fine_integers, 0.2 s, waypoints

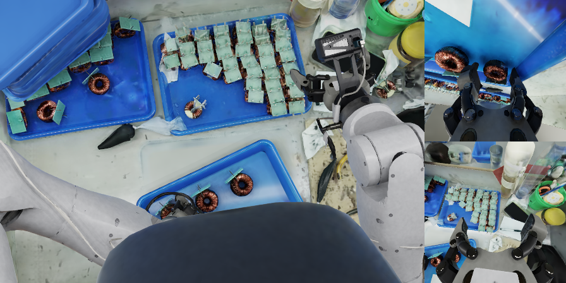R 461 -234 221, 82 13 -56, 17 -99 1, 121. L 221 88 22, 29 4 -96, -54 83 -13, 62. Camera 187 4 1034, 18 -2 -98, -11 -99 0
46133,-23396,22063,-27026,-2350,-14388,12060,22108,8772,2214,-8337,27199,-744,6207

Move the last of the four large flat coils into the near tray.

46133,-23396,22063,-27026,-2350,-14388,12060,22248,8792,5006,-8435,27265,-762,6264
